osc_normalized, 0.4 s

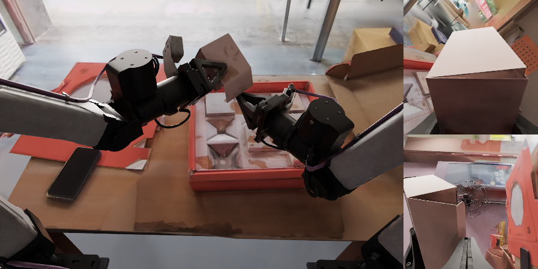R 306 -74 211, 73 67 11, 10 6 -99, 0. L 324 -18 260, 64 -77 -1, -48 -41 77, 43. Camera -152 -14 579, 69 4 -73, 3 -100 -3

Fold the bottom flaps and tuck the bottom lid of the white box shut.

[0.004, -0.004, 0.002, 0.000, -0.007, -0.001, 1.00, 0.003, -0.004, 0.002, 0.000, 0.000, 0.000, 0.17]
